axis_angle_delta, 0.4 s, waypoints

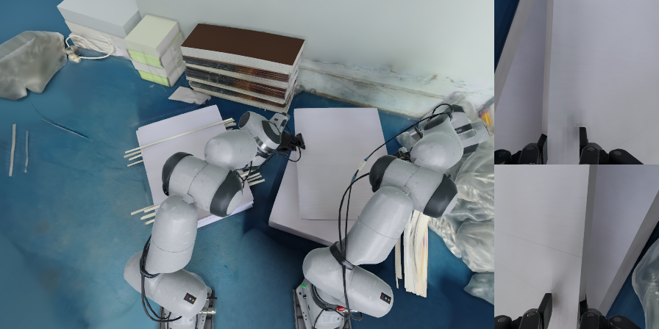R 488 -587 150, -3 70 -71, 6 -71 -70, 30. L 582 -218 148, 6 -72 -69, 1 -69 72, 31. Camera -86 21 1237, 47 0 -88, -1 -100 -1

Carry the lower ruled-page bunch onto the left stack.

right position: -0.2 0.9 2.4; rotation: 0.77 0.56 -0.28 2.0; gripper: 0.0
left position: -2.0 -0.3 1.8; rotation: -0.17 0.69 -0.70 1.9; gripper: 0.0
